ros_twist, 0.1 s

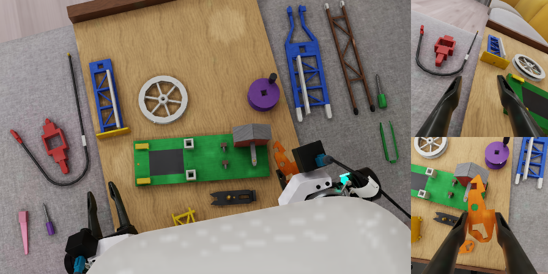R 214 -122 142, 59 10 -80, 14 -99 -3, 28. L 248 174 53, 97 9 -22, 17 -91 37, 38. Camera 163 17 781, 19 -4 -98, -20 -98 0

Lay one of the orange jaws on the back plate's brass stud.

right_twist: {linear: {x: 0.024, y: 0.073, z: -0.062}, angular: {x: -0.29, y: -0.07, z: 0.78}}
right_gripper: {position: 0.000}
left_twist: {linear: {x: 0.000, y: 0.000, z: 0.000}, angular: {x: 0.00, y: 0.00, z: 0.00}}
left_gripper: {position: 0.038}
